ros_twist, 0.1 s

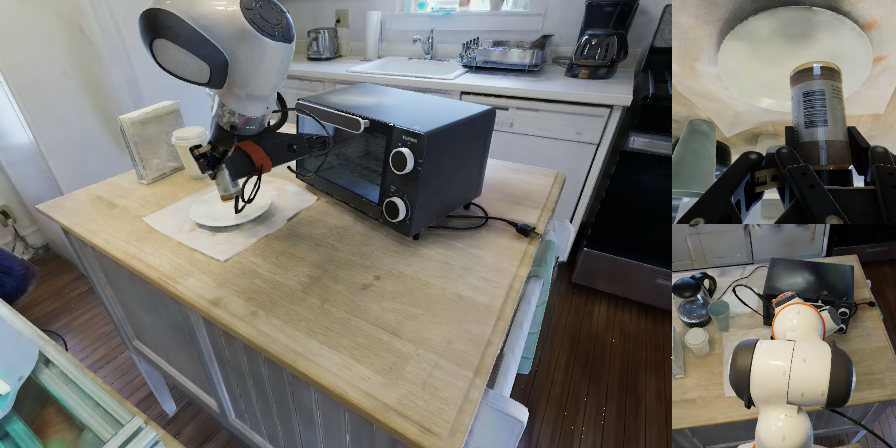R 443 -19 119, 18 62 -76, -96 27 -1, 45. Camera 10 -557 395, 71 46 -53, 53 -85 -4

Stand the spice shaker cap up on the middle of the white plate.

twist: {linear: {x: 0.013, y: 0.042, z: -0.005}, angular: {x: 0.22, y: -0.05, z: 0.00}}
gripper: {position: 0.005}
